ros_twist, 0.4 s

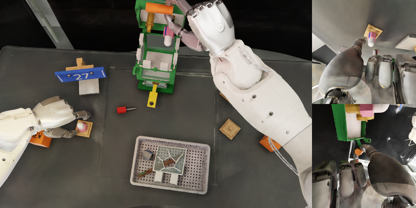R 651 -12 379, 63 72 -30, -49 7 -87, 19, tips -46 -79 197, -44 -106 196, -25 -77 96, -5 -80 91, 13 -87 82. L 447 265 63, 3 -23 -97, 82 -55 15, 42, tips -49 70 197, -47 121 198, -25 77 98, -4 79 93, 14 85 83. Camera 237 13 950, 30 0 -95, 1 -100 0

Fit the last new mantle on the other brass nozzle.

right_twist: {linear: {x: 0.000, y: 0.000, z: 0.000}, angular: {x: 0.00, y: 0.00, z: 0.00}}
right_gripper: {position: 0.000}
right_thumb: {thumb_x: 0.000, thumb_y: 0.000, thumb_z: 0.000}
right_index: {index_x: 0.000, index_y: 0.000, index_z: 0.000}
right_middle: {middle_x: 0.000, middle_y: 0.000, middle_z: 0.000}
right_ring: {ring_x: 0.000, ring_y: 0.000, ring_z: 0.000}
right_little: {little_x: 0.000, little_y: 0.000, little_z: 0.000}
left_twist: {linear: {x: -0.001, y: -0.001, z: -0.044}, angular: {x: 0.00, y: 0.00, z: 0.00}}
left_gripper: {position: 0.045}
left_thumb: {thumb_x: 0.000, thumb_y: 0.000, thumb_z: 0.000}
left_index: {index_x: 0.000, index_y: 0.000, index_z: 0.000}
left_middle: {middle_x: 0.000, middle_y: 0.000, middle_z: 0.000}
left_ring: {ring_x: 0.000, ring_y: 0.000, ring_z: 0.000}
left_little: {little_x: 0.000, little_y: 0.000, little_z: 0.000}
